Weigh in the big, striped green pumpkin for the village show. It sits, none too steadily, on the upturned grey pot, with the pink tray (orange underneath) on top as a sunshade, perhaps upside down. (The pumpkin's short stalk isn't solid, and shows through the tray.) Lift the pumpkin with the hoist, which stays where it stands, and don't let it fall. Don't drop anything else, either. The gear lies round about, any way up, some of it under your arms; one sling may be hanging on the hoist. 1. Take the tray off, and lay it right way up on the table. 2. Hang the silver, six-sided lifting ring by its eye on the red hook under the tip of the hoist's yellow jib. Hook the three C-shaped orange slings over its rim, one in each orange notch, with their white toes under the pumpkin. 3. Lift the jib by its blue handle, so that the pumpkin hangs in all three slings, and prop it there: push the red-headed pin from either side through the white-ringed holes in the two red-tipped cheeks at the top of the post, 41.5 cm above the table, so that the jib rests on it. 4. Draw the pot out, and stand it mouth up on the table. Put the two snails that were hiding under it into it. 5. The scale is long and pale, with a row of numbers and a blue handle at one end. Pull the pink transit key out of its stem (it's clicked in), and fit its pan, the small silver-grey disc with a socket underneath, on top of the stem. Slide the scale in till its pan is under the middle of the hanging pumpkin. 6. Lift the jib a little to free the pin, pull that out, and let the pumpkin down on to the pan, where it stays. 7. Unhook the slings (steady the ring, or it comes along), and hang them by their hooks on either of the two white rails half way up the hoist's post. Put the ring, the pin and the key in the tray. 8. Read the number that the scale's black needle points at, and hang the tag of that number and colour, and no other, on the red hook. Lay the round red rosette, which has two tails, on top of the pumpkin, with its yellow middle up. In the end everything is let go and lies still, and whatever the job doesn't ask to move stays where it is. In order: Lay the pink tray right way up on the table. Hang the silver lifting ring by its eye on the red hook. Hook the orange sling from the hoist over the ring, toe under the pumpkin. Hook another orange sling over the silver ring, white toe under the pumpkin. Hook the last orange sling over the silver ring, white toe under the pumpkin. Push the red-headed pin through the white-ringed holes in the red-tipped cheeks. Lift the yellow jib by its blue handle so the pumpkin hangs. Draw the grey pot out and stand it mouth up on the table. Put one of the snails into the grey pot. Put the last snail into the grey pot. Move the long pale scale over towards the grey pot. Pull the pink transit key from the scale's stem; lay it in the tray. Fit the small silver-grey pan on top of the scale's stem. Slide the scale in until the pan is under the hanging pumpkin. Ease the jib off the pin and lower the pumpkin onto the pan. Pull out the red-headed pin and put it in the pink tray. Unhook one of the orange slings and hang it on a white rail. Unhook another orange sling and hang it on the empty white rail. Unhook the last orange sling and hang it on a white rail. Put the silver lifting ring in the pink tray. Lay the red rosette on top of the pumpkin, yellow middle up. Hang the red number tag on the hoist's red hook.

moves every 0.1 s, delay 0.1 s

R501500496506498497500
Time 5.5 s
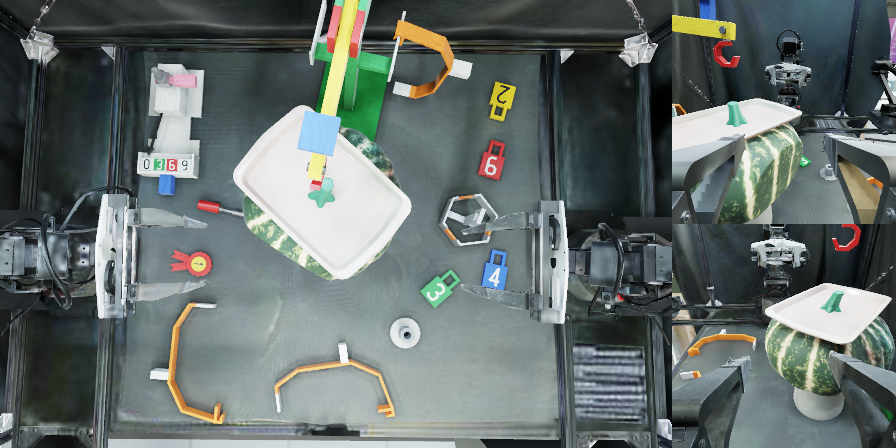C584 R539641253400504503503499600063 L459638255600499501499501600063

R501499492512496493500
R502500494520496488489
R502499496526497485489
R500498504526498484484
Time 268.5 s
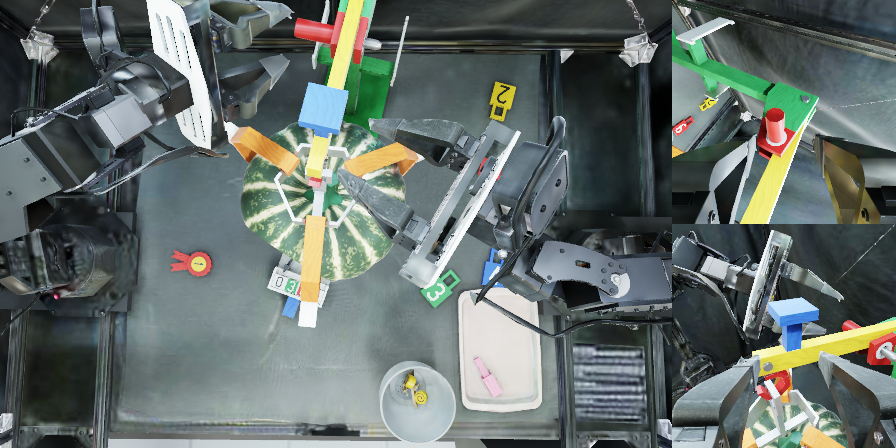C584 R503594277415505553553513584047 L488603308563543564490587452045

R500498502 L508505501
R499498501 L505502500
R500498502 L502501500
R500498502 L502501500
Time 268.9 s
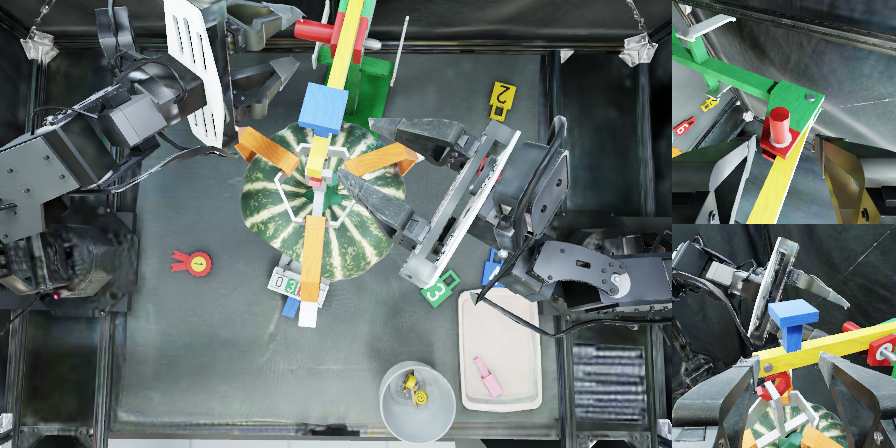C584 R503594277415505553553513584047 L490605309563544564489587452045

R500498502
R500499502
R500499502
R500499502
R500498502
hold
R500498501
R500499502
R500499502
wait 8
R494501506501501500500
R489501512501502500500
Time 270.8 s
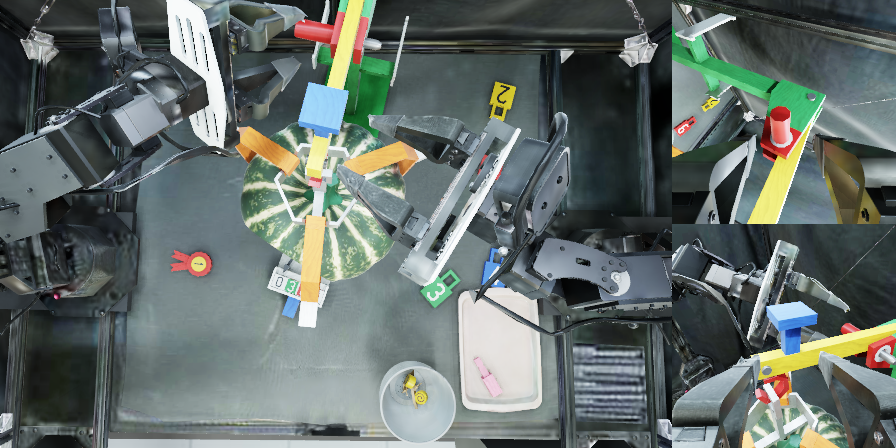C584 R502594278415505553553513584047 L490605309563544564488587452045

R490502512
R490502509
R490501507
R490500507
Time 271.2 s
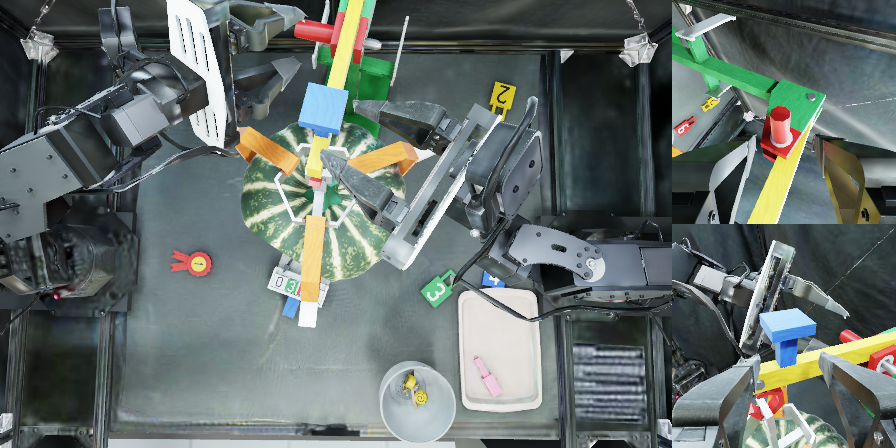C584 R499594282416505555555511583047 L490605309563544564488587452045

R492499506
R493500505
R494500505
R493501505
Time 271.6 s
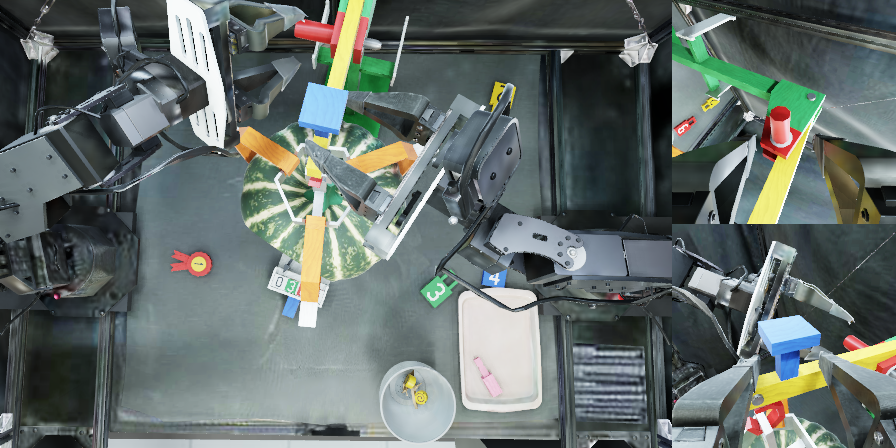C584 R495595284416504555555511583047 L490605309563544564488587452045

R495499504
R497500501
R499501499
hold
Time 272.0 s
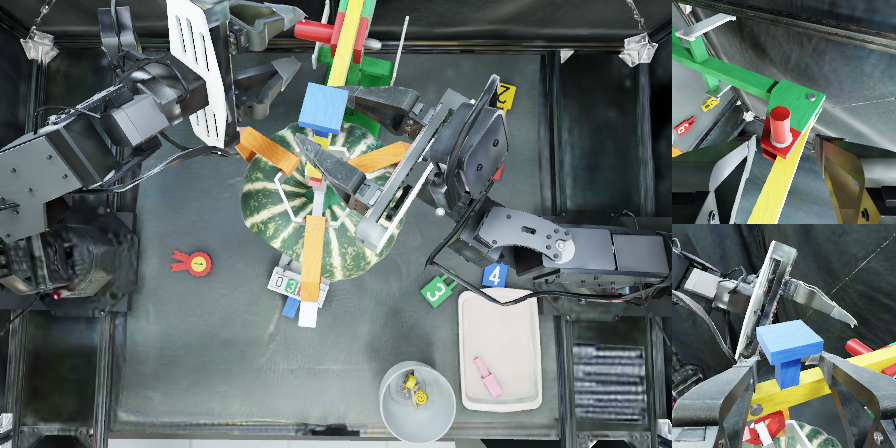C584 R494595285416505555555512583047 L490605309563544564489587452045

R500500498
R500500498
R501500498
R501500498
R501500498
hold
R501500498
hold
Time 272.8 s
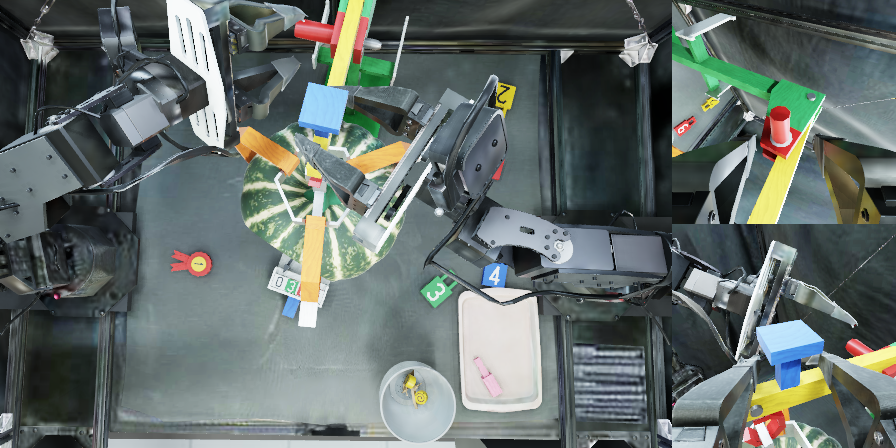C584 R493595285416504555555512583047 L490605309563544564489587452045

hold
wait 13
R499499500500500500463
R500498500500500500463
R500499500500500500477
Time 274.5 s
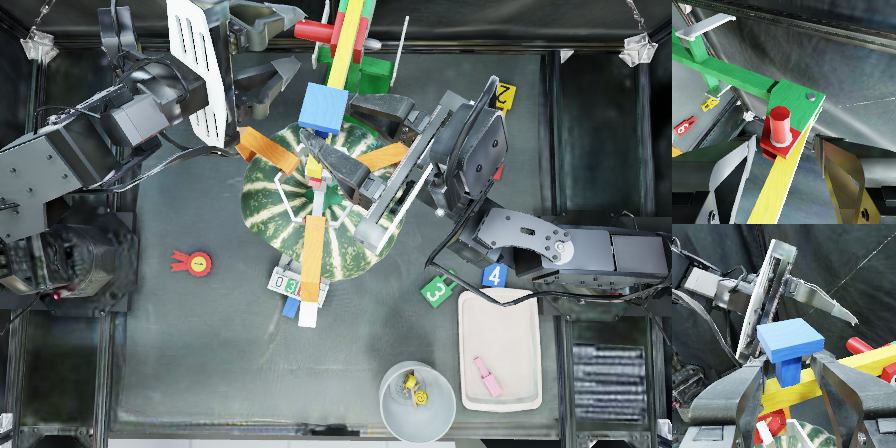C584 R493595285416505554555512583025 L490605309563544564489587452045

R500499502500501500493
R500499502500501500493
R500499503500501500493
R501495505498501500490
R501492507495501501490
R501491505496500502490
